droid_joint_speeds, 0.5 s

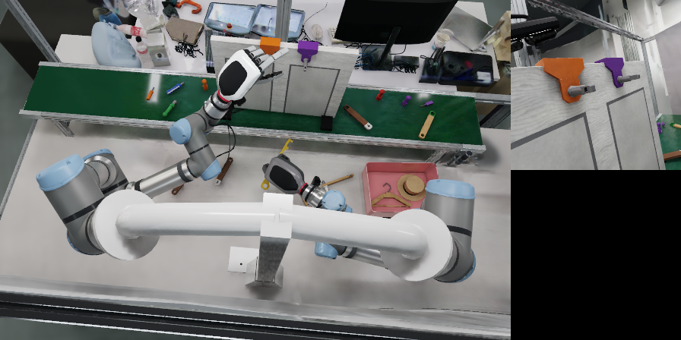R joints 13 -58 128 -217 -66 -160, 420 -16 218, 37 24 -90, 37 85 38, 15, tips -36 113 197, -34 144 198, -24 122 123, -46 121 109, -64 115 91. L joints -46 -129 -119 -21 72 128, 565 -2 714, 22 -97 -6, 3 -5 100, 90, tips 36 78 204, 29 183 204, 26 121 119, 47 120 105, 66 113 87. Camera -203 24 1623, 40 3 -92, 8 -100 0

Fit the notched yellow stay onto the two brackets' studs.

[-0.03, -0.09, -0.09, 1.24, 0.41, -1.17, 1.00, 0.000, 0.000, 0.000, 0.000, 0.000, 0.000, 0.000, 0.000, 0.000, 0.000, 0.000, 0.000, 0.000, 0.000, 0.000, 0.11, -0.03, -0.03, -0.18, -0.51, -0.15, 0.01, 0.000, 0.000, 0.000, 0.000, 0.000, 0.000, 0.000, 0.000, 0.000, 0.000, 0.000, 0.000, 0.000, 0.000, 0.000]
